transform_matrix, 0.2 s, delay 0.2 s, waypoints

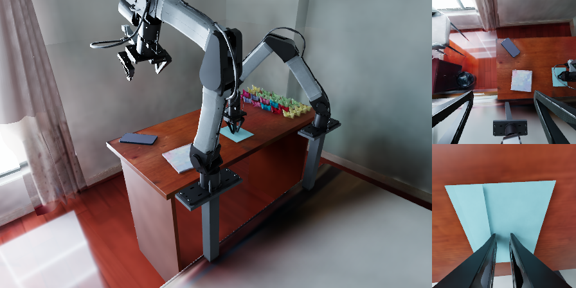R 308 -90 15, -2 -3 -100, -5 -100 4, 23. L 278 350 389, 49 -1 -87, 0 -100 2, 98. Camera -544 744 657, 66 -55 -52, -64 -76 0
right matrix: 0.999 -0.046 -0.022 0.308 -0.047 -0.998 -0.035 -0.090 -0.020 0.036 -0.999 0.015; gripper: 0.023
left matrix: 0.873 0.000 0.487 0.278 0.008 -1.000 -0.014 0.350 0.487 0.016 -0.873 0.389; gripper: 0.098

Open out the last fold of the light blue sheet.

right matrix: 1.000 -0.025 -0.011 0.311 -0.025 -1.000 -0.011 -0.079 -0.010 0.011 -1.000 0.021; gripper: 0.022
left matrix: 0.873 0.000 0.488 0.278 0.008 -1.000 -0.014 0.350 0.487 0.016 -0.873 0.389
